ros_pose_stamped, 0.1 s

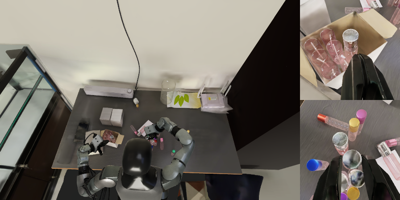R 265 -14 110, -30 57 -77, 89 46 -1, 22. L 225 247 90, 58 -62 -52, -74 -67 -2, 0. Camera -114 -42 1103, 56 3 -83, 7 -100 1
right_pose: {position: {x: 0.2655, y: -0.0140, z: 0.1098}, orientation: {x: -0.490, y: -0.802, z: -0.174, w: 0.293}}
right_gripper: {position: 0.0221}
left_pose: {position: {x: 0.2245, y: 0.2466, z: 0.0902}, orientation: {x: 0.795, y: -0.360, z: 0.450, w: 0.189}}
left_gripper: {position: 0.0000}

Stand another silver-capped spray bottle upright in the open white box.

right_pose: {position: {x: 0.2661, y: -0.0108, z: 0.1298}, orientation: {x: -0.487, y: -0.800, z: -0.184, w: 0.297}}
right_gripper: {position: 0.0124}
left_pose: {position: {x: 0.2215, y: 0.2475, z: 0.0854}, orientation: {x: 0.803, y: -0.353, z: 0.440, w: 0.192}}
